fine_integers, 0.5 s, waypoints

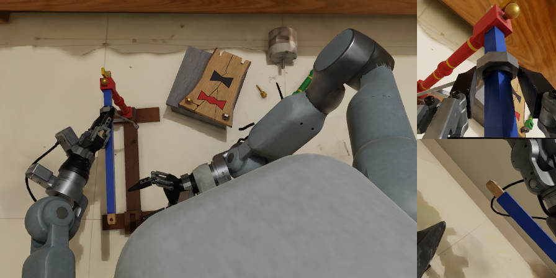R 198 163 283, 7 100 -2, 67 -3 74, 101. L 441 142 302, 71 -62 -34, -24 -67 70, 40. Camera 93 13 1203, 20 -9 -98, -41 -91 0
19835,16273,28348,-7733,-18093,-18150,10097,44107,14153,30216,20661,1326,10307,3979

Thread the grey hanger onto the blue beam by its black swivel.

19833,16275,28356,-7739,-18095,-18155,10133,45870,13568,30238,20639,1330,10314,0
